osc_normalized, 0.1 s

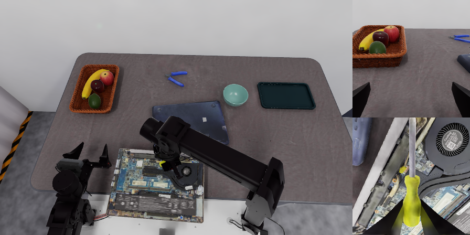R 175 9 157, -4 13 -99, -89 -45 -2, 18. L 238 289 128, 98 -7 -18, -7 -100 3, 92. Camera -32 -40 849, 49 2 -87, 3 -100 -1

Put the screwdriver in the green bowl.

[0.076, -0.054, 0.003, 0.004, -0.035, 0.061, 1.00, 0.000, 0.000, 0.000, 0.000, 0.000, 0.000, -1.00]
